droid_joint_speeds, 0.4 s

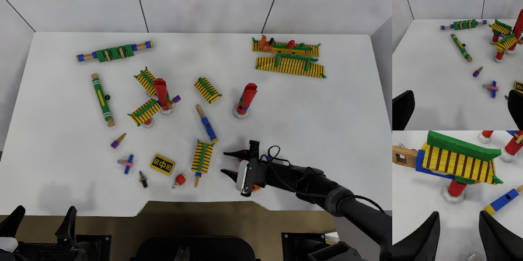R joints 19 89 -24 -71 -39 12, 238 -85 63, 32 75 -58, 94 -16 30, 40. L joints -1 1 -31 1 62 -1, 111 307 214, 87 -2 -50, -1 -100 1, 100. Camera 121 4 750, 29 0 -96, 0 -100 0

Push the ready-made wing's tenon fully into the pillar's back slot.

[-0.01, 0.37, -0.20, -0.06, -0.22, 0.39, 0.60, 0.00, 0.00, 0.00, 0.00, 0.00, 0.00, 0.00]
